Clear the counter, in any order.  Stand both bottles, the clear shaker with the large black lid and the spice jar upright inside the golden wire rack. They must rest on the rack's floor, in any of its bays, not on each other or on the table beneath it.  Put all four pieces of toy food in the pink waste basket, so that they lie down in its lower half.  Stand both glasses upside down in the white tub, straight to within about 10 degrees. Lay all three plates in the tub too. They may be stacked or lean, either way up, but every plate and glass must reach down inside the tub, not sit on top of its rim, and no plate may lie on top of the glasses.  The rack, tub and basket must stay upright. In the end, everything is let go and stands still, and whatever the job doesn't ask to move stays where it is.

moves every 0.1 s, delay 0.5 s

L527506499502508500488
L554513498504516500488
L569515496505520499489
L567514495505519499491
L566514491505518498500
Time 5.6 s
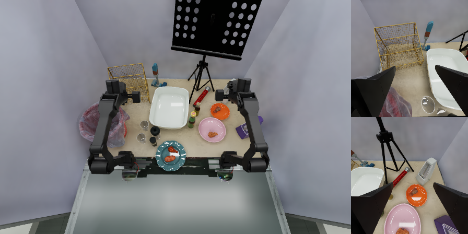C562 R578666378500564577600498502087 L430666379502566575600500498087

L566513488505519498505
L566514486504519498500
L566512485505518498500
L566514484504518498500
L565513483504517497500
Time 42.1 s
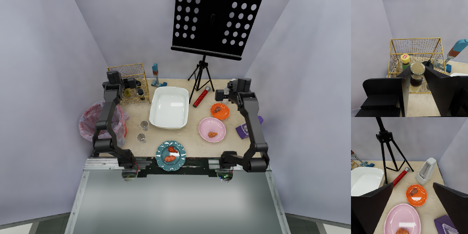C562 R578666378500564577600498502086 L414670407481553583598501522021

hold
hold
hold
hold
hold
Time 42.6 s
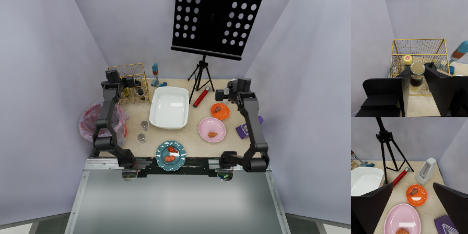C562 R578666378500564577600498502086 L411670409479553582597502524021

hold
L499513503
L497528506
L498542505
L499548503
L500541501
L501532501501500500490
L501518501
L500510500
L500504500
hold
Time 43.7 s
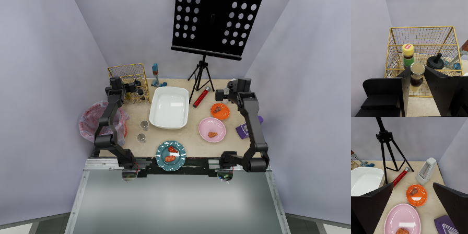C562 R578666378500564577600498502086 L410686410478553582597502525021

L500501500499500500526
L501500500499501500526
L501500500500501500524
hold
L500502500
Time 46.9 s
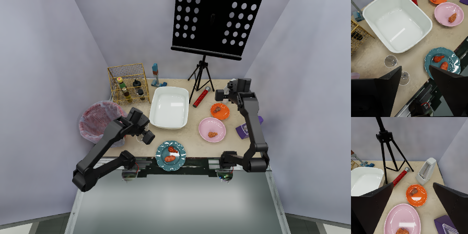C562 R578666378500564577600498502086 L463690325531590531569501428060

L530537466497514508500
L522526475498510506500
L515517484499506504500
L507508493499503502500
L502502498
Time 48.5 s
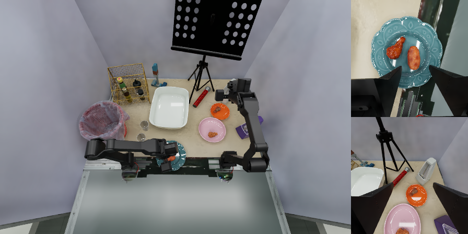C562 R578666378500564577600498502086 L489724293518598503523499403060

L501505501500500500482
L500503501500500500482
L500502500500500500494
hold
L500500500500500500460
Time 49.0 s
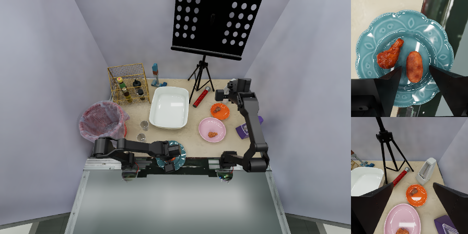C562 R578666378500564577600498502086 L493734293518598503524498403060

L499500500500500500460
L500500500500500500466
L500500500500500500467
L500500500500500500467
hold
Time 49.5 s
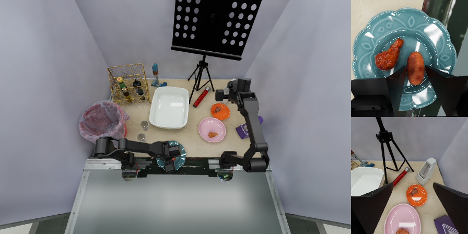C562 R578666378500564577600498502086 L494735294518598503524498403038

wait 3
L496481504499497500490
L491462507499494499490
L483452516497486498490
L478453524495480498490
L474453531494473496490
L471452534495470496490
L469453535495467495490
L469454535495467494490
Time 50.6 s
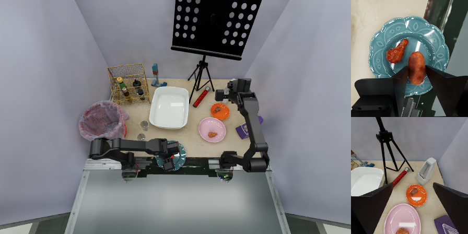C562 R578666378500564577600498502086 L492728295518598503528498404033

L466459533495467494490
L462464532495466494490
L457470531495465493490
L455474530496465493490
L454476528497464493490
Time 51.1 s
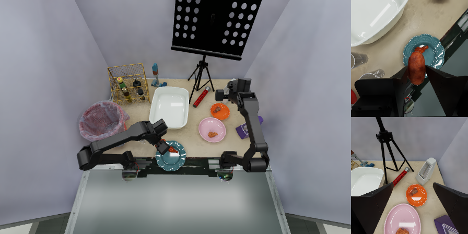C562 R578666378500564577600498502086 L478702313523597505572486432033

L453476529498464493490
L453475529498465492490
L453476529498466491490
L453477528500467491490
L453479527501468492490
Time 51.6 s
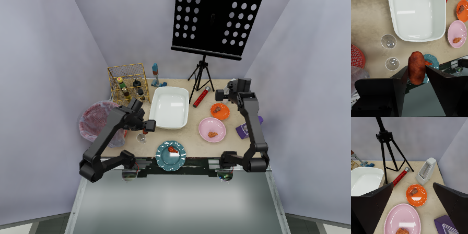C562 R578666378500564577600498502086 L457685330529595514595473487033

L452485524501468492490
L450491520501467491490
L448498516503466491490
L447502513503465492490
L450503511503468492490
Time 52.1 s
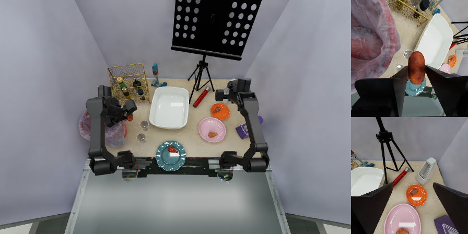C562 R578666378500564577600498502086 L435674344529591529584462539033

L453503511504471492490
L465502508503480495490
L476501506502487497490
L489500503501494498490
L497500501
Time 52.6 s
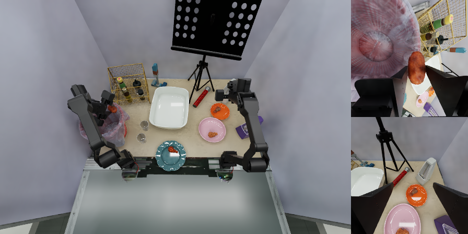C562 R578666378500564577600498502086 L408670354519587546542450576033

hold
hold
hold
L500520501
L499540501
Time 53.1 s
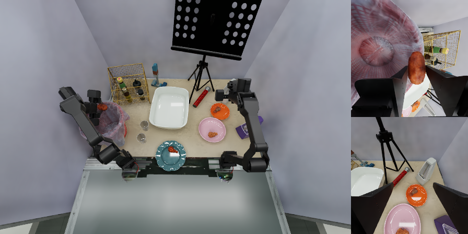C562 R578666378500564577600498502086 L392672357509583554511445583033

L499555501
L499557501
L499560501
L499560501
L499558501
L499555501
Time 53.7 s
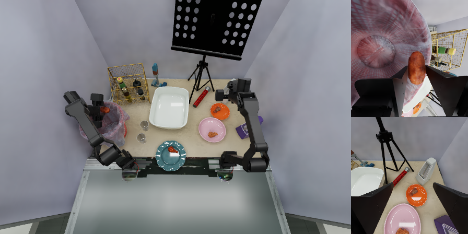C562 R578666378500564577600498502086 L392682357509584554511445583033

L500544501
L500532501
L499520500
L499514500
L500507500500500500516
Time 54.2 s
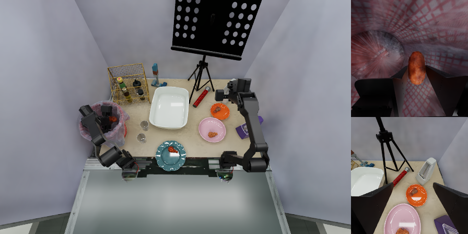C562 R578666378500564577600498502086 L392711358509583554511445583033

L500502500500500500516
L500501499500499500515
hold
hold
hold
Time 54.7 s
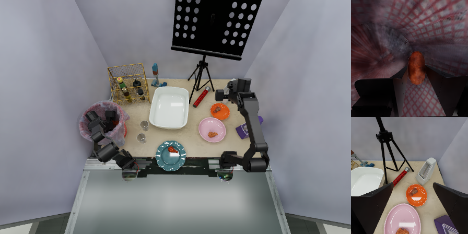C562 R578666378500564577600498502086 L392724358509583554511445583034

hold
hold
hold
hold
hold
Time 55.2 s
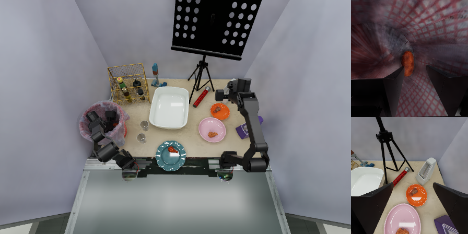C562 R578666378500564577600498502086 L392724358509583555511445582048

L501480500
L501460500
L501443500
L501439499
L501435499
L501434498
L503436498500502501500
L506439498500504501500
L514454497500510504500
L522467496500517507500
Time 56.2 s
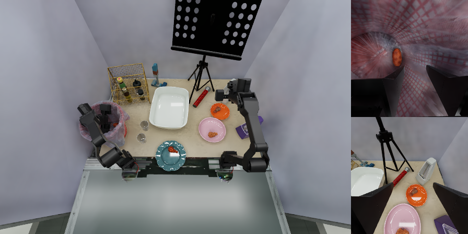C562 R578666378500564577600498502086 L392705358509583555511445582048

L532482495501525511506
L537489494502529513506
L540493494502532514506
L540494494503533514500
L540496492503534513505
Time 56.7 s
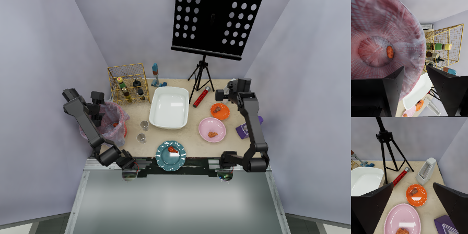C562 R578666378500564577600498502086 L396673357511584554521445581048

L540498491503534512500
L538503488501533511500
L537508486499532511500
L537512484498532511500
L536515482497533510500
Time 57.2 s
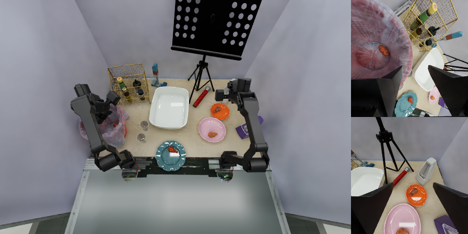C562 R578666378500564577600498502086 L416668354520585549570452554056

L536516481498534510500
L536516481498534510500
L536516482499534511500
L536516482499535511500
L535517482500535510500
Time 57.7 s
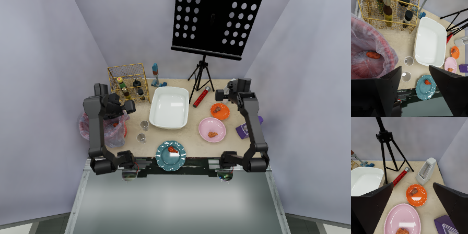C562 R578666378500564577600498502086 L434670348528589536594466510059

L535516482501535510500
L535517482502535510500
L534518482503534510500
L533524480503535509500
L531528479503535508500
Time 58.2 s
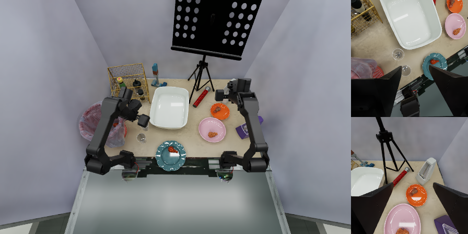C562 R578666378500564577600498502086 L455679336527595514584484449059

L528533478503535507500
L526535477503535506500
L527536477504535506500
L528536476504535506500
L525535478504533505500
